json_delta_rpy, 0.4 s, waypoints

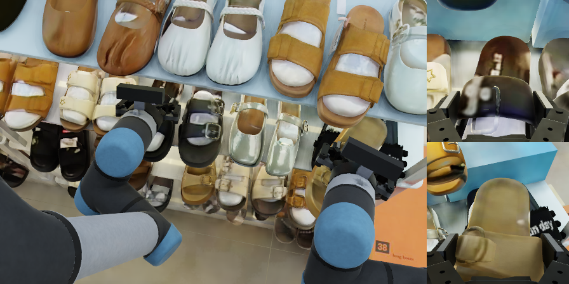R 424 -195 547, 70 -23 -68, -31 -95 0, 73. L 515 242 435, 71 4 -70, 6 -100 0, 65. Camera 114 24 1300, 35 7 -93, 20 -98 0

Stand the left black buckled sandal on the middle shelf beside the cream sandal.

{"right": {"position": {"x": -0.1, "y": -0.1, "z": 0.1}, "grip": 0.40}, "left": {"position": {"x": 19.8, "y": 0.7, "z": -15.8}, "rotation": {"roll": -0.1, "pitch": -0.1, "yaw": 0.0}, "grip": 0.31}}
